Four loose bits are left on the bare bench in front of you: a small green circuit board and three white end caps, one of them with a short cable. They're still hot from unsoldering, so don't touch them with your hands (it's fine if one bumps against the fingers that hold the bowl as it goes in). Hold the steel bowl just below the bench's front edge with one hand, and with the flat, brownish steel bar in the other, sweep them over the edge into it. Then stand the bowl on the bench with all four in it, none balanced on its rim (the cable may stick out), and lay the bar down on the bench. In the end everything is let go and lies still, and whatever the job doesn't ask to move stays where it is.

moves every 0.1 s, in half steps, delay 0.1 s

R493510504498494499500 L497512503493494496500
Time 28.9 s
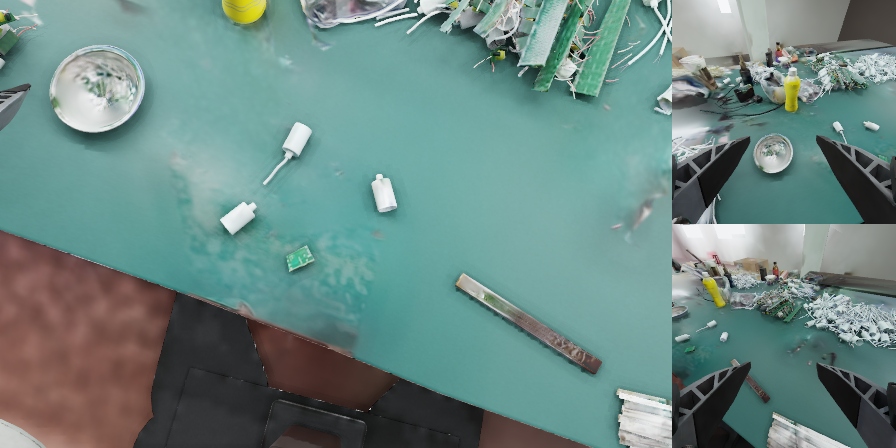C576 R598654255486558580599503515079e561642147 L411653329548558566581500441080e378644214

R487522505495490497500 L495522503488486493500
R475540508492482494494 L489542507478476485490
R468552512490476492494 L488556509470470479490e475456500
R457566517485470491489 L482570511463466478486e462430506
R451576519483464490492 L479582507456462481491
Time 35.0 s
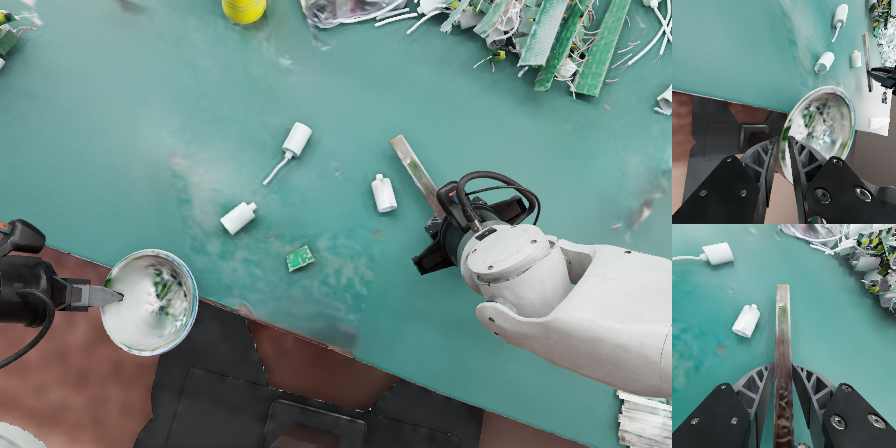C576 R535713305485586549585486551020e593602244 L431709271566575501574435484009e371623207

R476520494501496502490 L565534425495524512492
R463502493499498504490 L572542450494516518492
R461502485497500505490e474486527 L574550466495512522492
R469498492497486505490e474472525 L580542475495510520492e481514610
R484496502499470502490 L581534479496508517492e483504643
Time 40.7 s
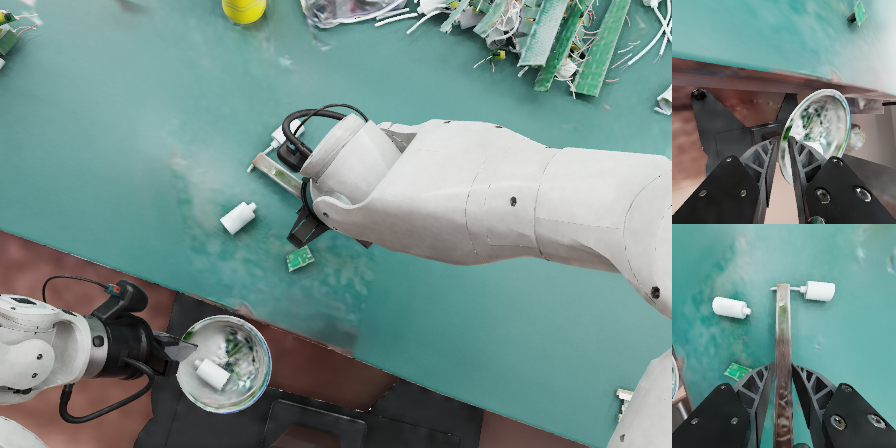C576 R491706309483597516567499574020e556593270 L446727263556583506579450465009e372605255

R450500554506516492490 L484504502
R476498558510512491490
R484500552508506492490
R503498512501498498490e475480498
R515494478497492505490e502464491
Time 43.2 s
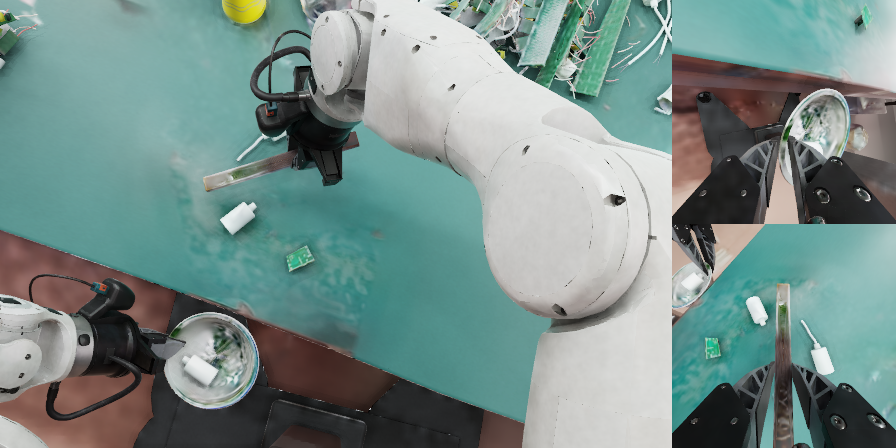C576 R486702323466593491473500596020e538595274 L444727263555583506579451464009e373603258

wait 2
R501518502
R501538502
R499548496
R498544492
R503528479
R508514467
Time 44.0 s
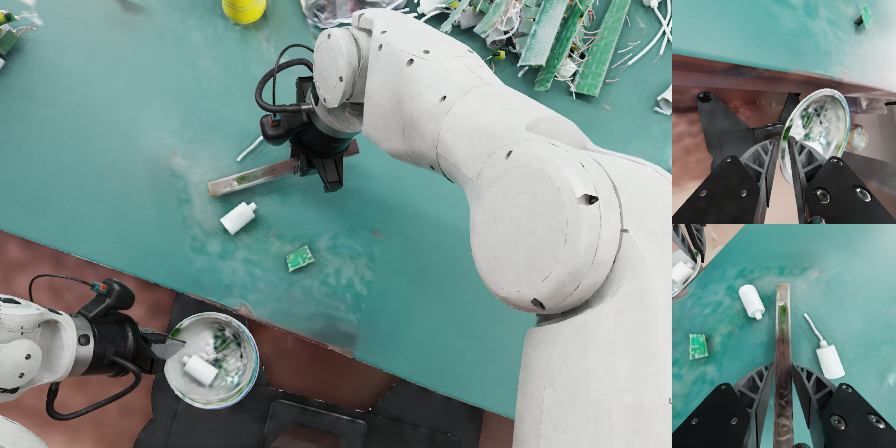C576 R486711322465593491473499596020e538598275 L444727263555583506579451464009e373603258

R514504459
R518498464
R519496460499512498490e512460491
R519496456499524498490e518456489
R521496447499532498490
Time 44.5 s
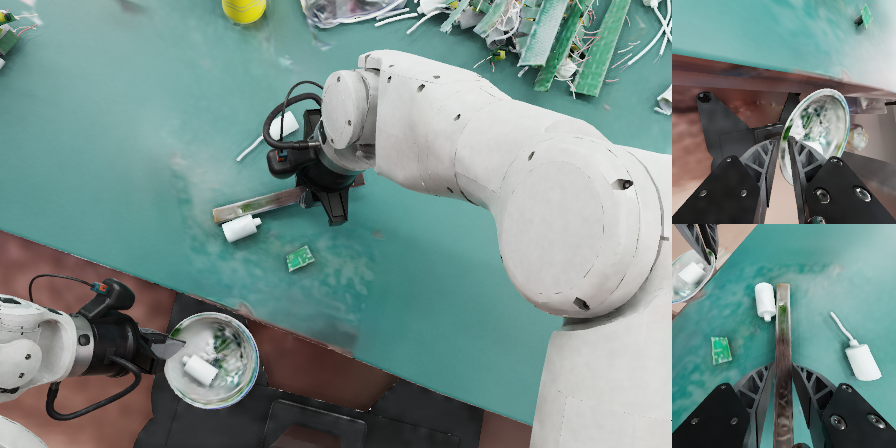C576 R489712311465594494481500598020e542592273 L444727263555583506579451464009e373603258

R521494439500536500490
R515494432498536501490
R509494432498536501490
R504496443501530502490
R502496452499522502490
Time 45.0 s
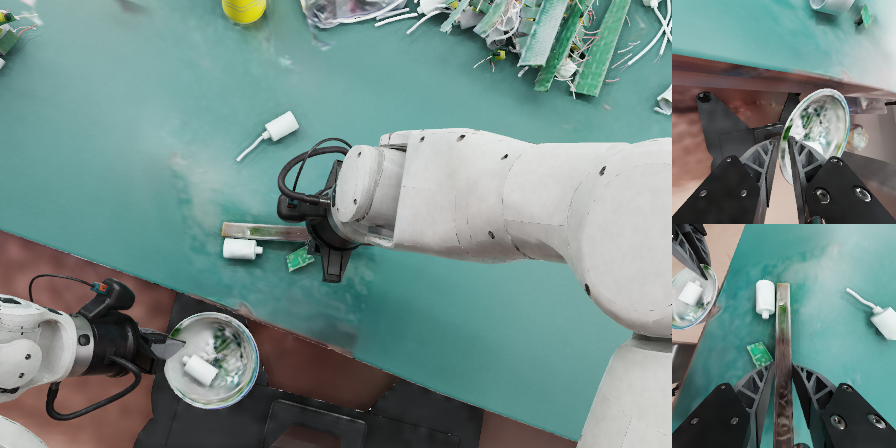C576 R492711296465593505512499599020e550585270 L444727263555583506579451464009e373603258

R498496451498524501490
R491498442500526500490
R490498438498524501490
R491500442498520501490
R494500469498510501490
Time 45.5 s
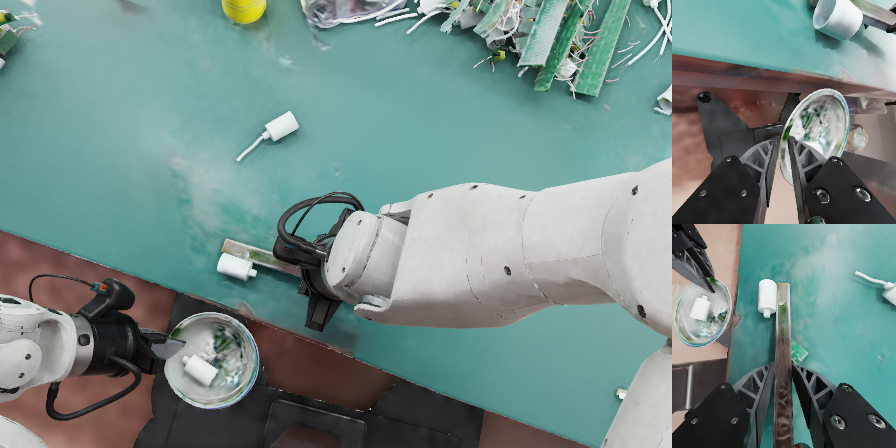C576 R491711284467594513534498594020e554585269 L444727263555583506579451464009e373603258

R496500485
hold
hold
hold
hold
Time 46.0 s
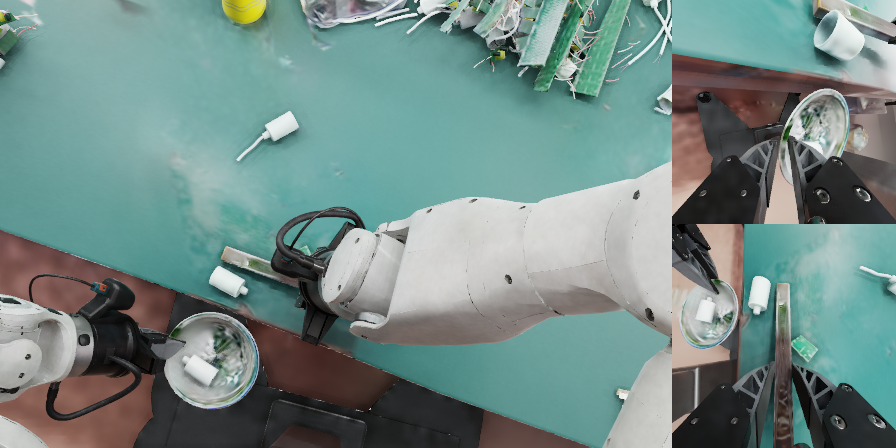C576 R490711282467594513534500594020e554585269 L444727263555583506579451464009e374602259

R483500492 L487500507499500498492
R469500485 L474498513497500497492
R467500467 L463500518497502497492
R472502449 L465500517499502496492
R474502439 L476502512
R473502437 L491502504
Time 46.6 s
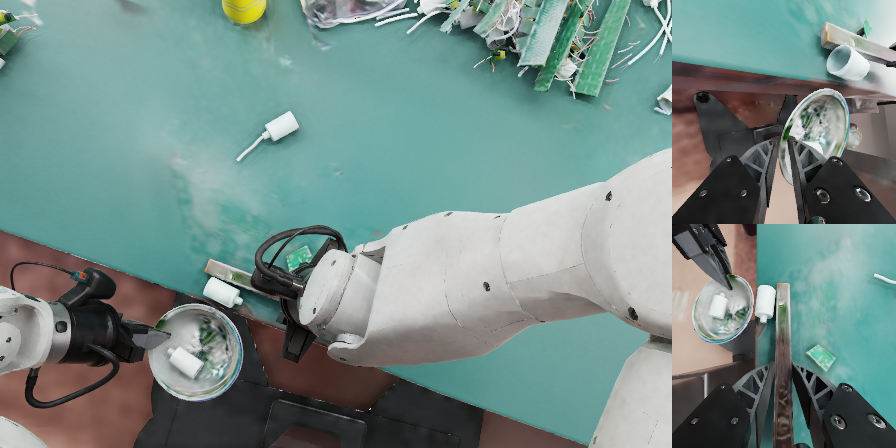C576 R484711275467593513535499594020e551587270 L438727266558581504577447465009e375600261

R477502442
R481502449
R498496486502500508490e496490499
R515488519505500513490e522480488
R547482560508500516490
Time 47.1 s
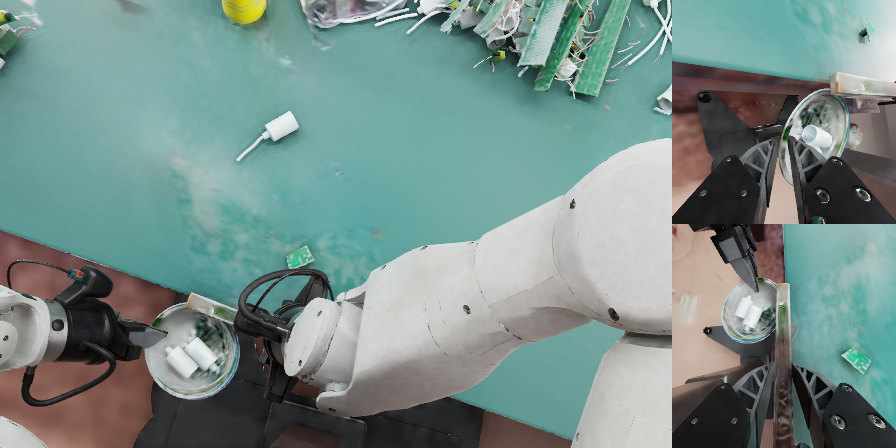C576 R482710268462592514534500594020e551587270 L438727266558581504577447465009e375600261

R560476581510502522490
R584484600507504513490 L517500494
R595490602503504503490 L534500487
R588494593e554494469 L554498478
R575496582e547504475 L561498474
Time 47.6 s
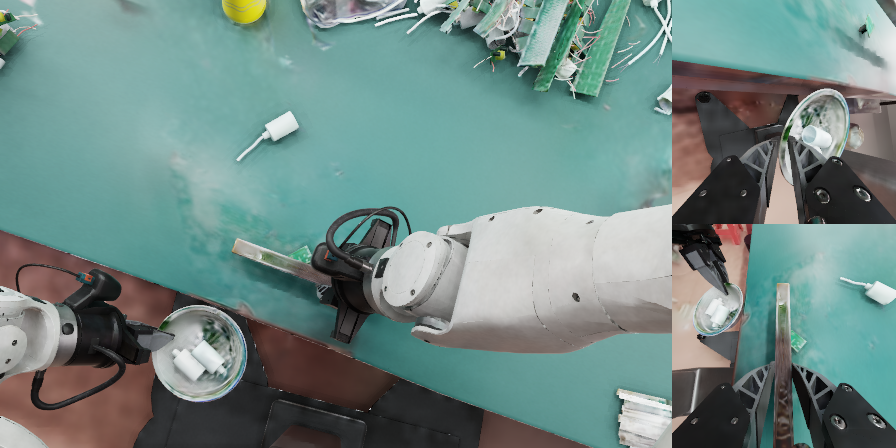C576 R500707288454587516534500594020e564583264 L443727264557582505578448464009e373604256

R553514554 L565496473
R538530536 L566496477
R515542511 L567496479
R504546501 L568494482
R493534481 L561494488
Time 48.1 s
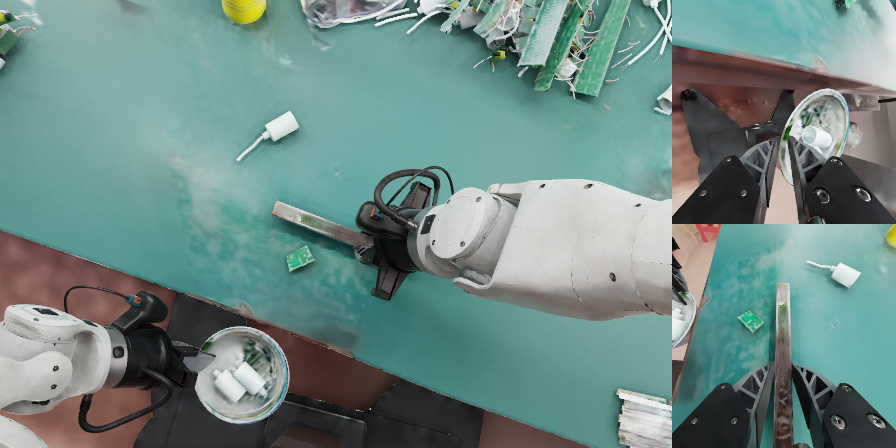C576 R508713297454587518535500594020e569587263 L458728257557582504578448464009e369617241

R490520468 L555494490
R481508451 L531496494
R479502443 L514496498
R473500428
R471500421
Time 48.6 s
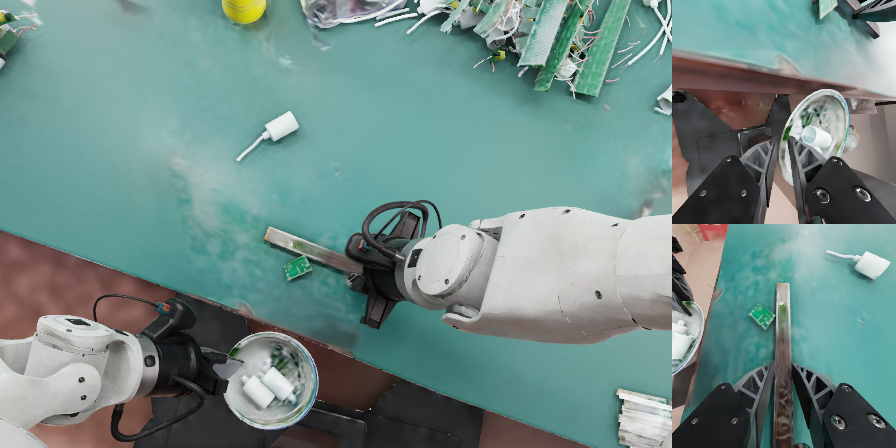C576 R504716286454587518536499593020e569590264 L465727256558581505577447465009e369627231

R473502428
R478502440
R488502468
R494500485
hold
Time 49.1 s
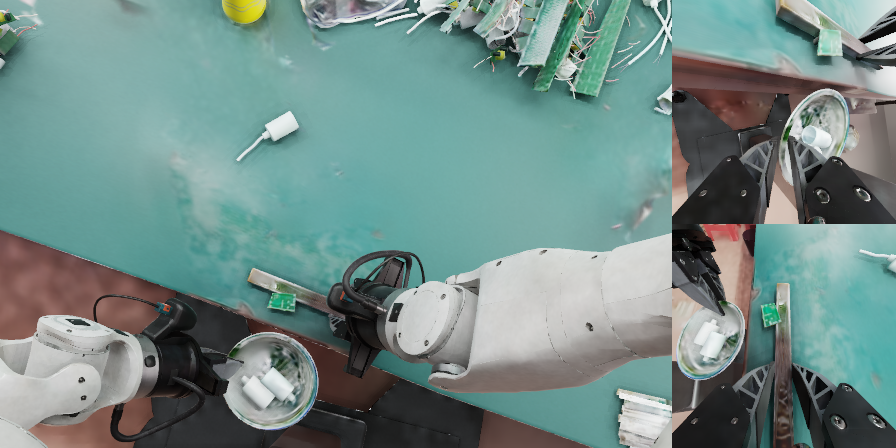C576 R500716274454587517535500594020e568591265 L465727256558581504577447465009e369627231

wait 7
R493500481
R486500462 L500500500498500499492
R478502440
R474502430 L499500504
R475502434
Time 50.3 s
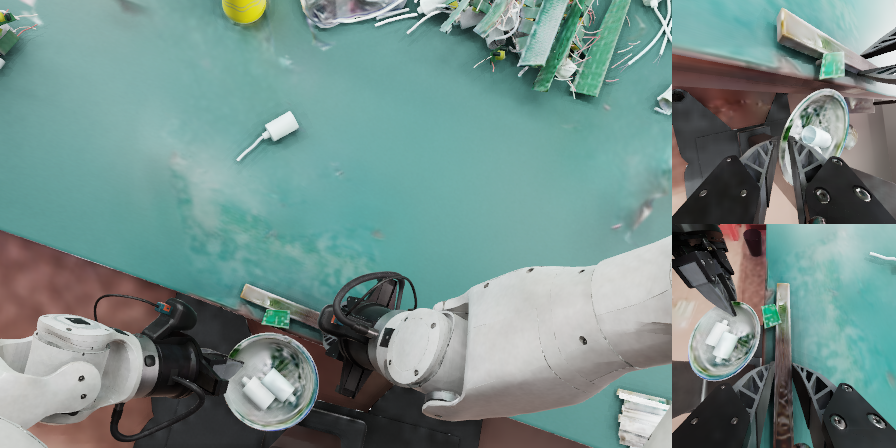C576 R497716266454587519536498593020e567592266 L465727256558581504577446465009e369627231

R478502440
R493490481e481488507
R502476514e487460497
R510460563
R513450590504498499490
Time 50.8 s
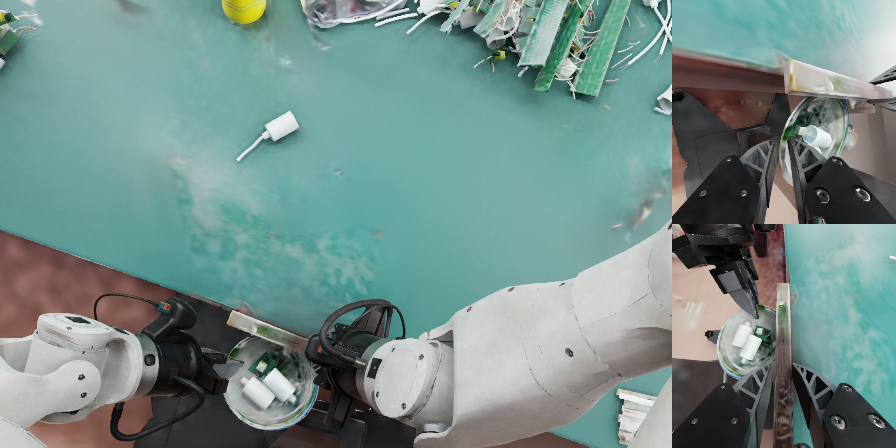C576 R494712262453587515534502594020e564590266 L465727256558581503577446465009e369625233

R513462621514492498490 L481500505498498499492
R510478636520486499490 L463498508496494499492
R505492639520482497490e501504502 L441502511497492503492
R501496638520480497490e498518509 L435502511495490503492
R501500638518482499490 L430504510492486502492
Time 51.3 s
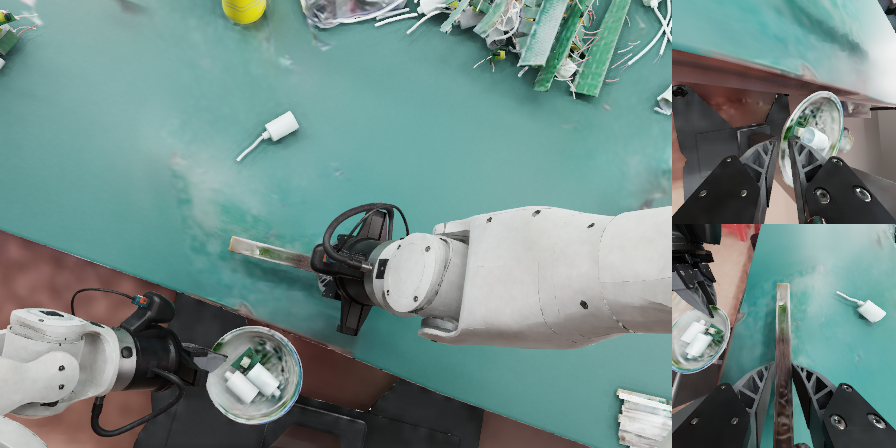C576 R496706294452585521520488597020e563584265 L456726259560580505578443473009e369615244

R504502635518482499490 L429506506492486502492
R500500634518480497490 L433506505495484503492
R500502634518480497490 L443502504494484502492
R496502635520480499490 L467502500496492501492
R497502633518482497490 L485504500
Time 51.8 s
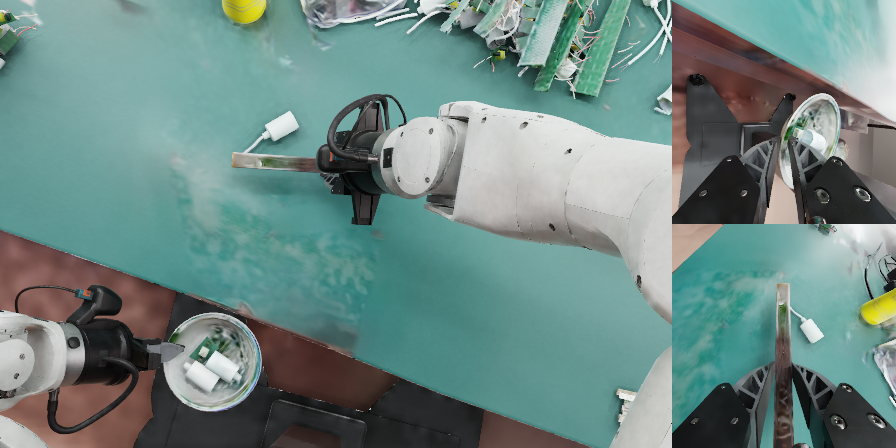C576 R496706328449582526502471596020e557592270 L443726261559580508581443486009e375601261

R498504620516484498490
R495504609516484498490
R497520575510488499490
R497532550506492500490
R497548519
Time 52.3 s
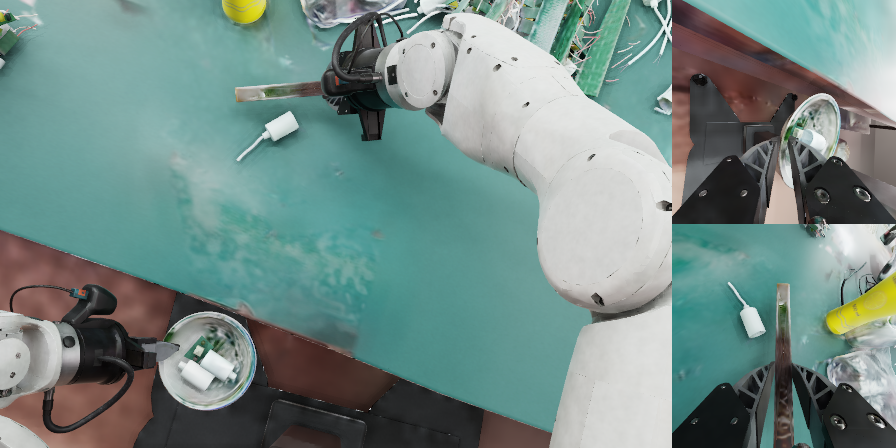C576 R496708352447580528489461591020e548604274 L443726261559581508581443486009e375601262

R499552504
R502538483
R502518475
R503502464
R515496461e506456498
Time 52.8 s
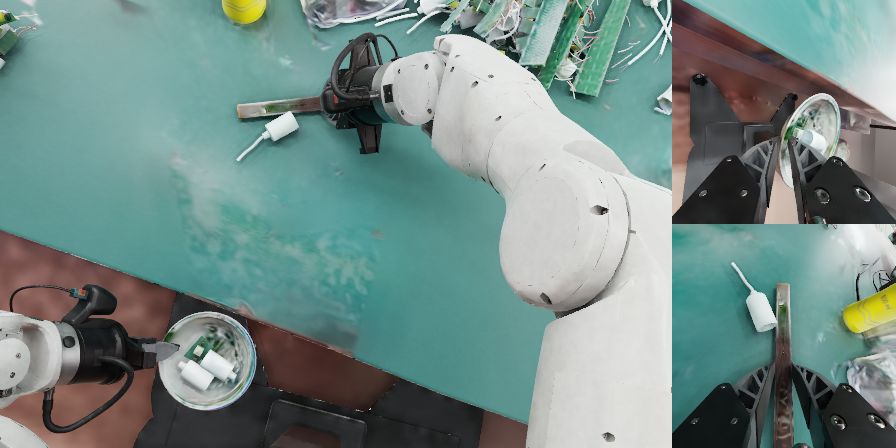C576 R495716347446580527489461591020e545608275 L443726261559581508581443486009e375601262

R519494456498514499490e505446497
R518496450495522497490
R510496450492522500490
R512496458492520500490
R510496452488524501490
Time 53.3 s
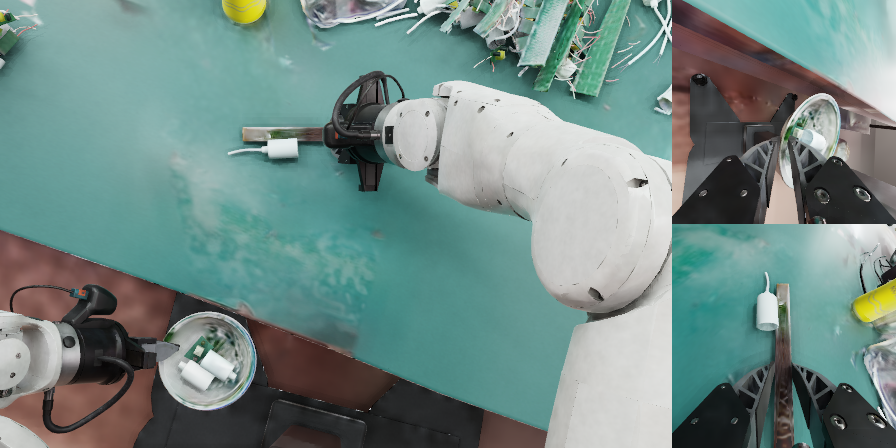C576 R498716334451581531502465594020e548598274 L443726261559581508581443486009e375601262

R508496444486528502490
R502496437484530502490
R499498432483532505490
R494498437483530505490
R493498442483528505490
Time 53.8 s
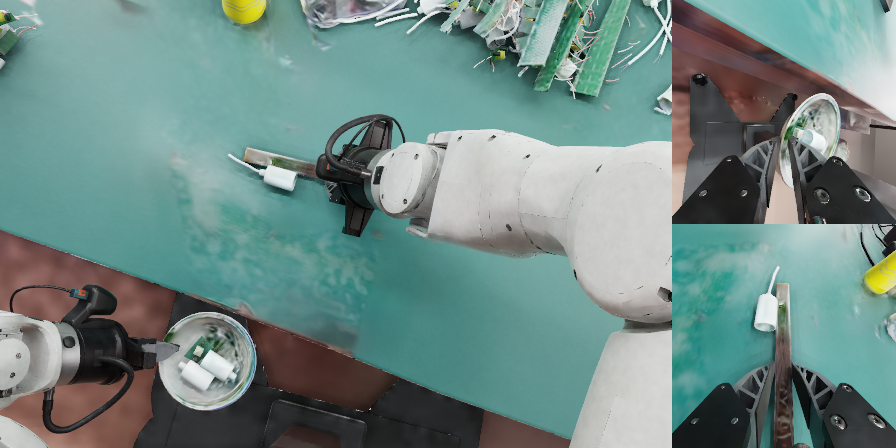C576 R498716318458585531528480594020e551592272 L443726261559581508581443486009e375601262

R484498440487516505490
R481498437489504505490
R478498431489500505490e497488497
R476498430489502505490
R473500427488500503490
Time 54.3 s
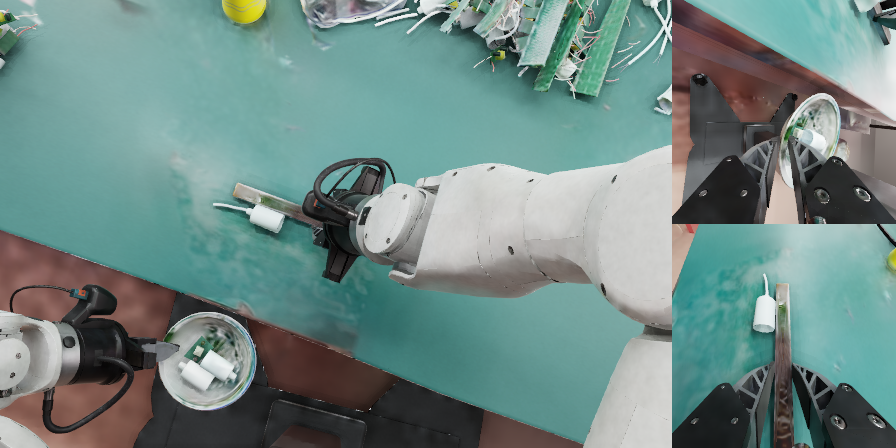C576 R493716301456586524535491593020e553590271 L443726261559581508581443486009e375601262

R472500425488500503490
R475500436491500504490
R480500447491500504490
R489500472494502502490
R497502490
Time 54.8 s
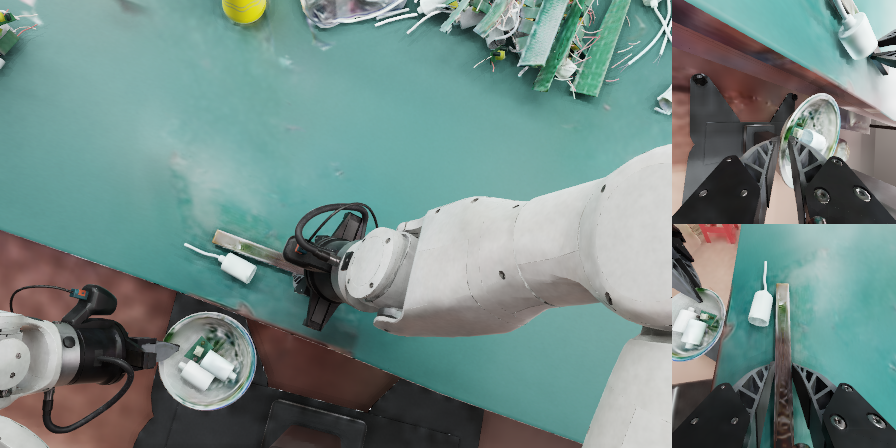C576 R487716287454587517535500594020e552589271 L443726261559581508581443486009e375601262

hold
hold
hold
R494502483 L499498502500500494492
R487500466 L498498507499502488492
R479500443 L495500512499502488492
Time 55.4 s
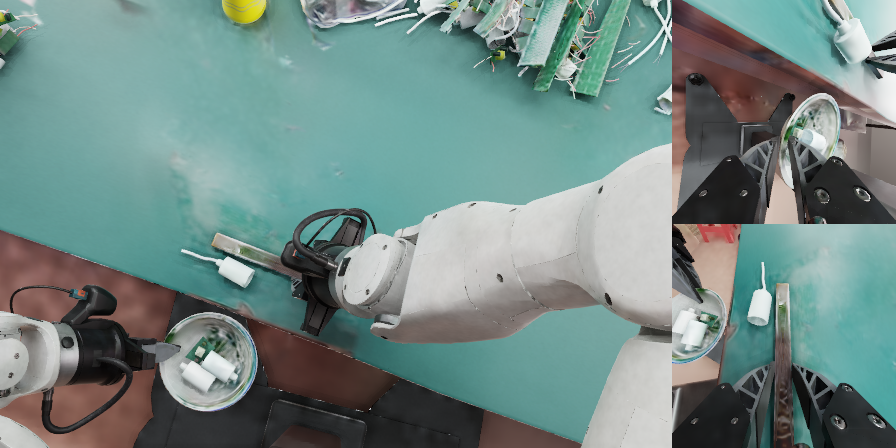C576 R486716284455587518536499593020e551590271 L443726261562578507578439485009e375601261

R475500434 L495498514501502487492
R474500430 L498498509502500491492
R471500429 L497502505
R476502438
R479502443
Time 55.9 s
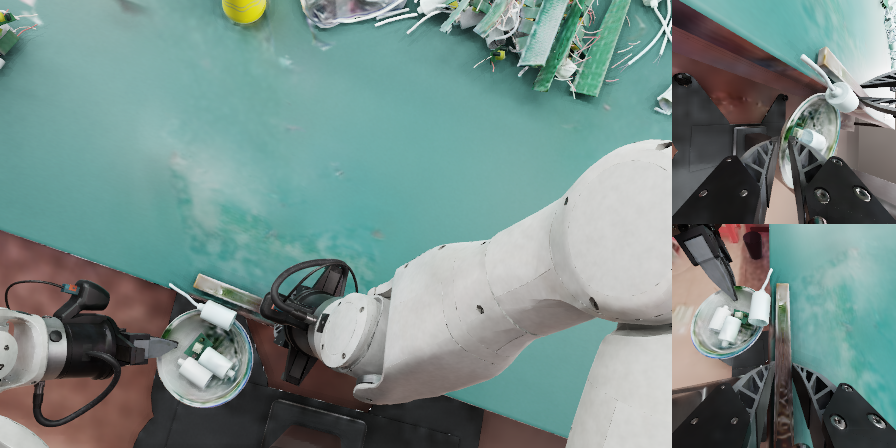C576 R481716269454587518536499593020e548592272 L442726262567574507574435485009e374602260

R488500468e474500505 L499500504
R494500485e480494503 L499500504
hold
hold
hold
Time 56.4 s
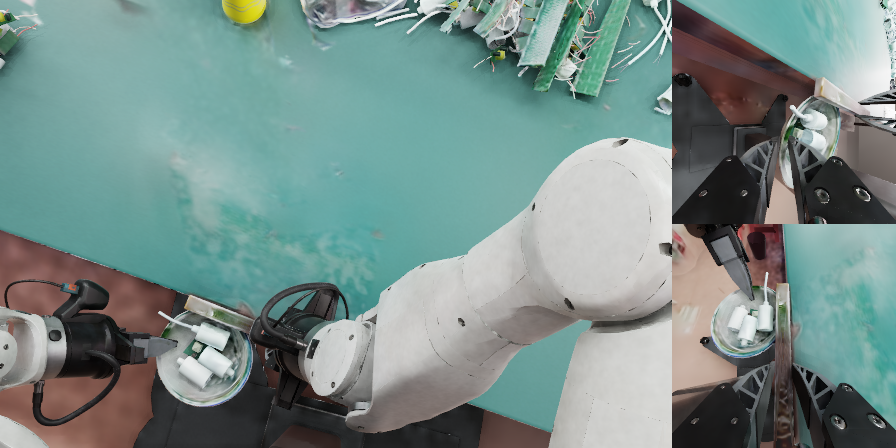C576 R479716266454587518535500594020e546592273 L442726262567574507574435485009e375602261

hold
R508496508
R517492516
R534486535 L499480498494498500492
R545482546 L497460497487498499492
R561482550 L495438495483498498492
R568484546 L493430489479498499492
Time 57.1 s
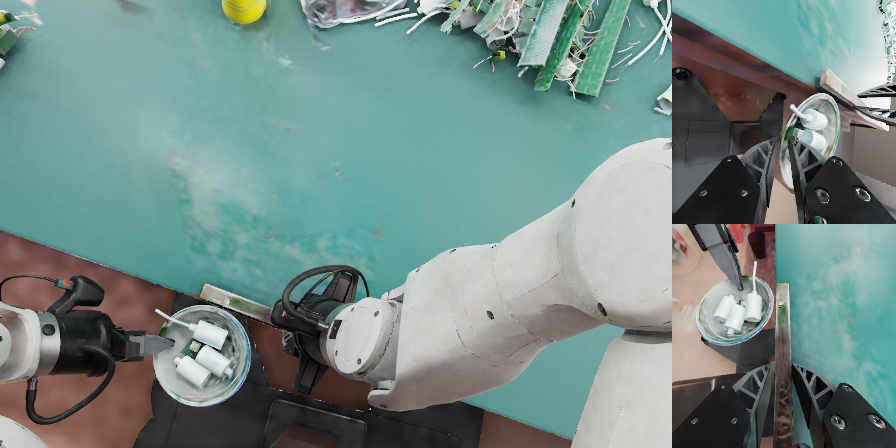C576 R488713272454587516534501594020e551587270 L442718262568573503573433492009e379595265

R581490535 L496434499479496499492
R588494529 L499442513481494499492
R590498520 L509460541492490502492
R586496519 L516476562500486506492
R570500515e551496474 L526484578502484506492
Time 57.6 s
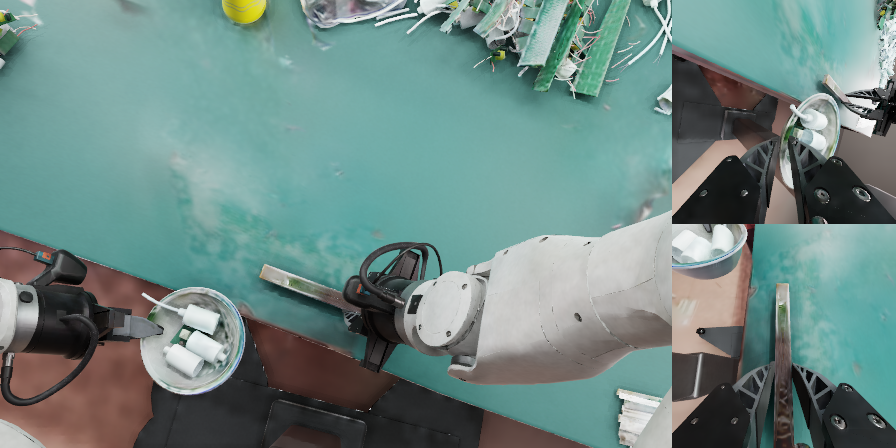C576 R509713276454587516534500594020e561582265 L443707269567574500574433507009e386581269

R555504515e546502478 L531486587503482503492
R535510509 L532486591503482503492
R520518505 L530488591503482505492
R506518500 L529490588503484505492
R501516498 L527492582503484503492
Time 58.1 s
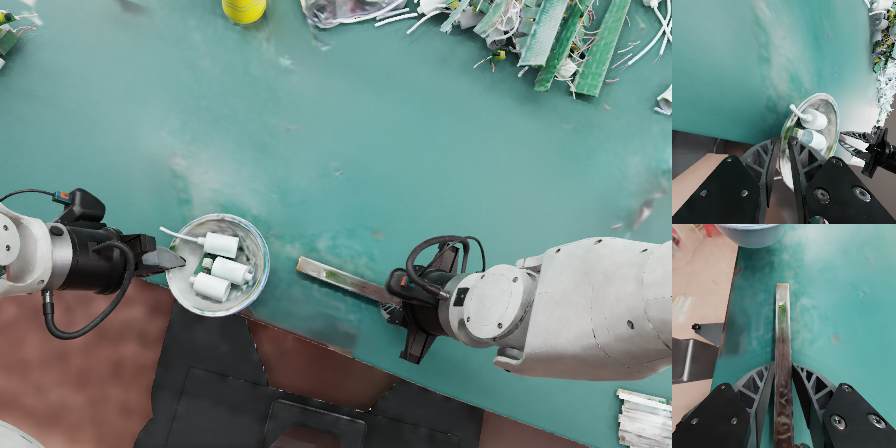C576 R517715278454587517535500594020e567582262 L450704291562577512575437518009e386581269

R500508500 L521510559501490502492e484534500
L513528536501494502492e483546505
L506534515
L503532503
L499526498
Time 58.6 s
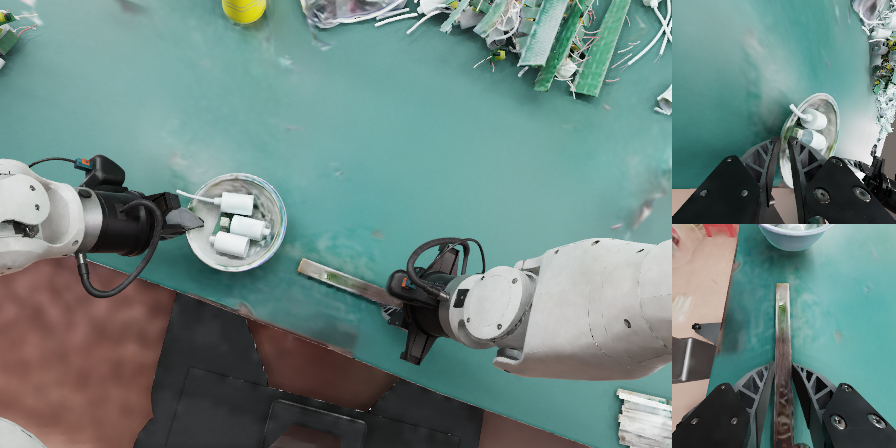C576 R517716278454587517535500594020e567584263 L453709300560578517575437522009e384588270

L498520499
L498512499
L499504498
hold
hold
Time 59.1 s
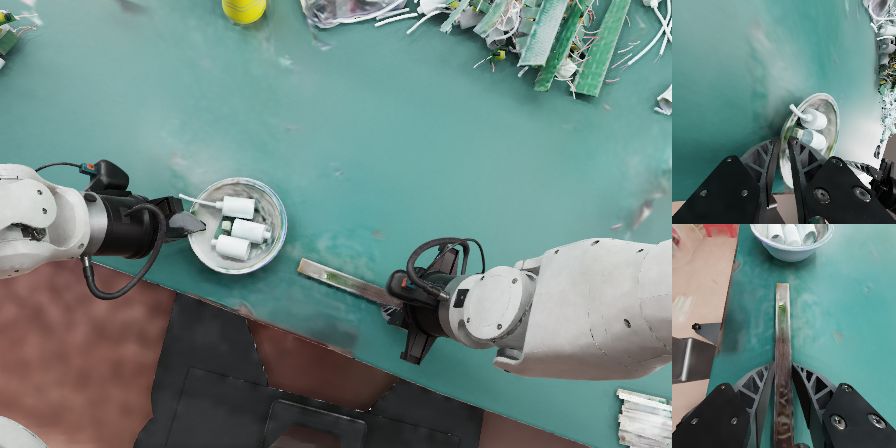C576 R517716278454587517535500594020e567584263 L453712300560578516575438523009e384591271

R500500500501500502517 L500502500500500500514
R500500500501500502517 L498502499500500500510
R502502499500500500515 L496500499500500500507
R503502497 L495498497
R503488497 L489490497
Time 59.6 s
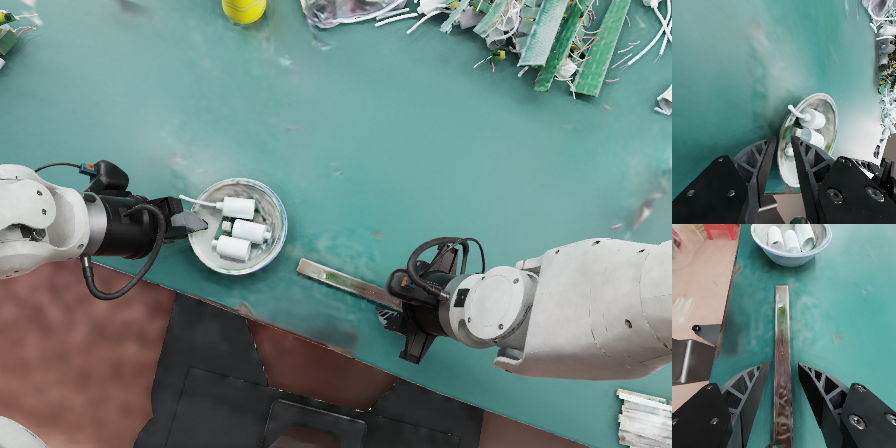C576 R516716279453586518535500594035e568582262 L453712300560578517575438522018e384589270

R503474497 L484480494
R508450498 L471466491
R514432498 L465454491
R524426498 L458448490
R534430495e532438432 L458448490
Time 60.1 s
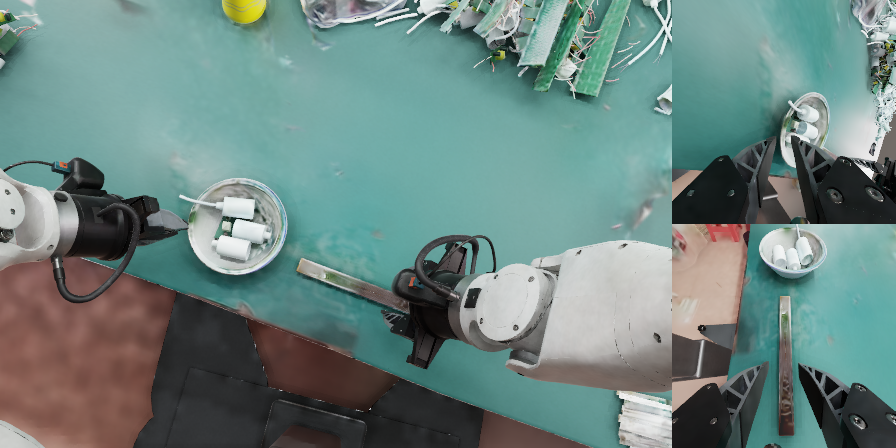C576 R519704277453587517535501594035e569574256 L446703298561578516575437522018e384581266

R532446496e532456440 L465460493
R523458500 L474470494
R513478501 L486486495
R505490503 L493496498
hold
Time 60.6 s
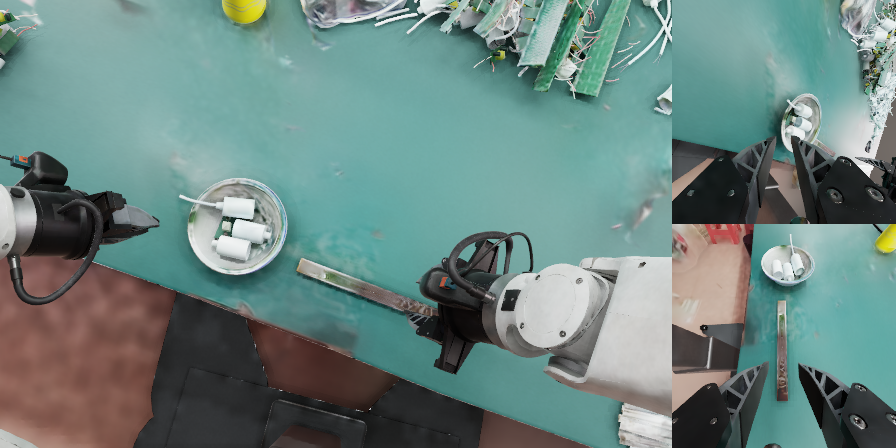C576 R524696276453587518535499594035e573566246 L441696297560578517575437522018e387572263

hold
hold
hold
hold
hold
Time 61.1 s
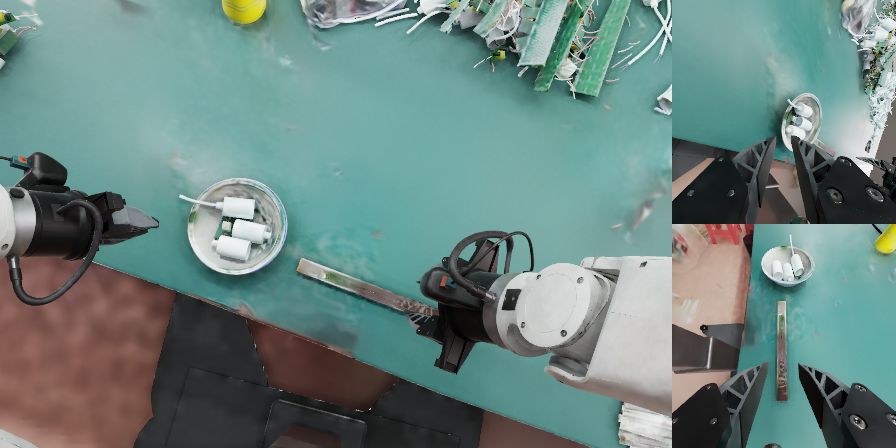C576 R524696276453587518535500594035e573566246 L441696297560578517575438522018e387572263

hold
hold
hold
hold
hold
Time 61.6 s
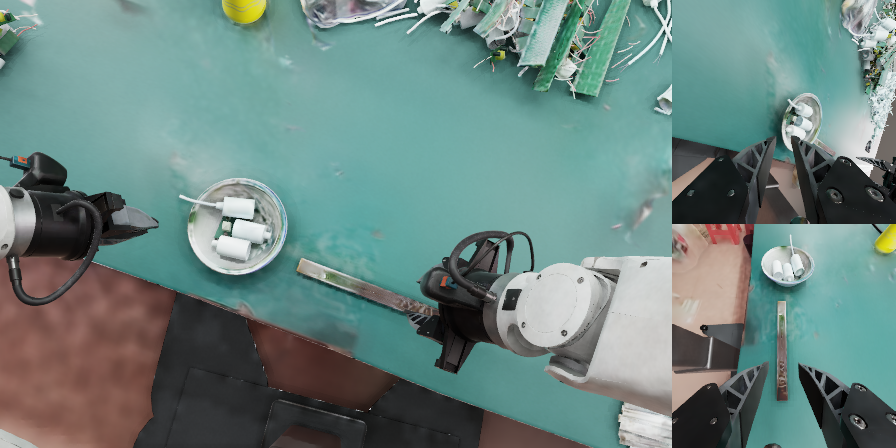C576 R524696276453587518535500594035e573566246 L441696297560578516575438523018e387572263

hold
hold
hold
hold
hold
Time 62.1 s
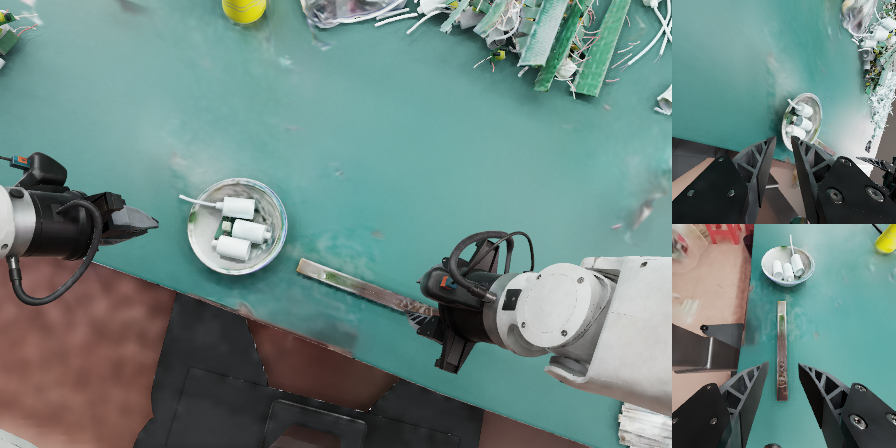C576 R524696276453587518535500594035e573566246 L441696297560578516575438523018e387572263

done
